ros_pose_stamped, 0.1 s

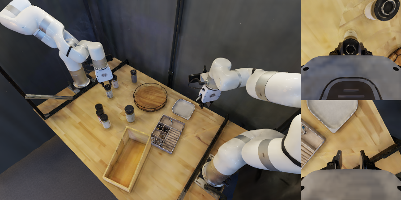R 249 -329 170, 0 0 -100, 80 -61 0, 37. L 42 273 124, 0 0 -100, 88 -47 0, 35. Camera -386 -436 895, 50 40 -77, 62 -79 0
right_pose: {position: {x: 0.2488, y: -0.3288, z: 0.1700}, orientation: {x: -0.896, y: -0.444, z: -0.001, w: 0.001}}
right_gripper: {position: 0.0365}
left_pose: {position: {x: 0.0421, y: 0.2732, z: 0.1242}, orientation: {x: 0.859, y: 0.513, z: 0.000, w: 0.002}}
left_gripper: {position: 0.0346}

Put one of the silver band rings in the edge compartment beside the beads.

right_gripper: {position: 0.0370}
left_pose: {position: {x: 0.0422, y: 0.2727, z: 0.1263}, orientation: {x: 0.858, y: 0.513, z: 0.000, w: 0.002}}
left_gripper: {position: 0.0337}
